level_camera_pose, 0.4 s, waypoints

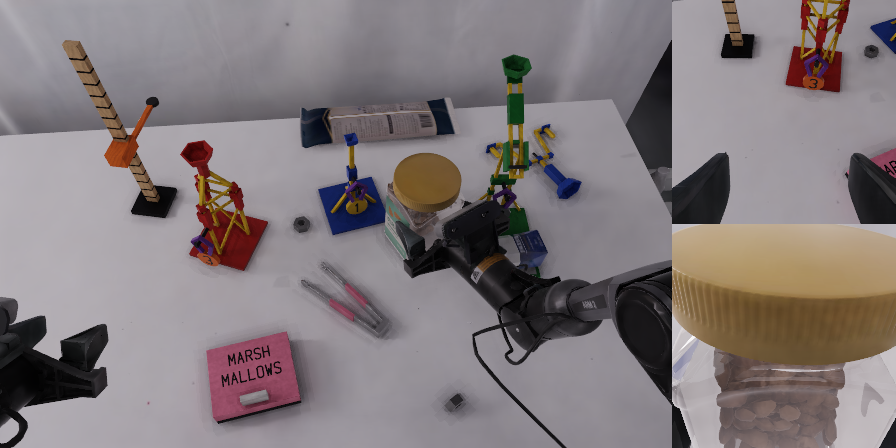R 108 624 449, -46 26 85, 88 -1 47, 84. L -298 495 219, 12 61 78, 99 0 -15, 60. Camera 707, -3 82 58, 100 4 0
R527656362454526585588499547084 L426624305512561578599500485060

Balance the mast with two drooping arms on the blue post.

R527655362454525585588499548103 L425623305512561578599500484061
